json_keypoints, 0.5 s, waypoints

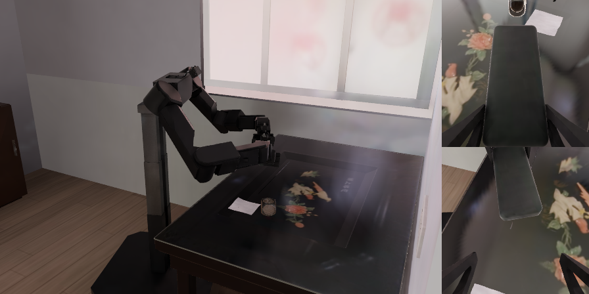R 540 -84 158, 1 70 -72, 100 -2 0, 99. L 527 108 142, 12 -71 -70, -99 -15 -1, 66. Base. Camera 628 -1736 840, -16 93 -34, 99 17 0
{"right": {"points": [538.0, -168.2, 244.0, 480.4, -83.1, 158.2, 599.1, -85.8, 158.0]}, "left": {"points": [513.1, 192.7, 226.2, 484.2, 101.4, 141.9, 569.7, 114.3, 143.1]}, "base": [0.0, 0.0, 0.000]}

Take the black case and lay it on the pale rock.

{"right": {"points": [494.5, -226.6, 242.7, 479.3, -126.6, 154.5, 583.0, -186.9, 150.0]}, "left": {"points": [565.7, 186.3, 184.1, 592.5, 98.2, 98.8, 649.8, 144.6, 100.8]}, "base": [0.0, 0.0, 0.001]}
